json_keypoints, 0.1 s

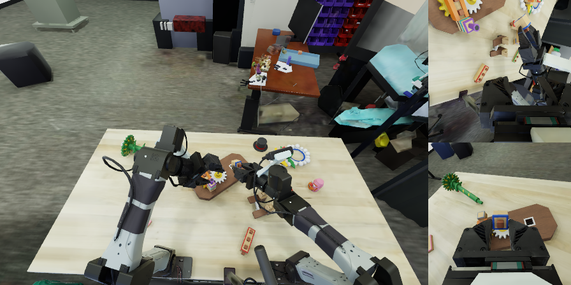R 353 -25 208, 74 59 -33, 51 -81 -31, 31. L 248 82 310, 24 -67 -70, 25 -66 71, 57. Camera -58 76 865, 63 1 -78, 4 -100 2
{"right": {"points": [264.5, -95.8, 247.7, 340.2, -4.7, 215.8, 365.8, -45.6, 200.2]}, "left": {"points": [219.2, 161.7, 394.8, 258.1, 56.3, 337.7, 238.6, 106.7, 283.2]}}

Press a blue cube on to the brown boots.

{"right": {"points": [274.1, -110.9, 221.8, 344.1, -43.3, 150.8, 356.3, -59.1, 150.7]}, "left": {"points": [215.4, 185.2, 357.6, 234.9, 66.4, 320.0, 243.7, 112.9, 258.2]}}
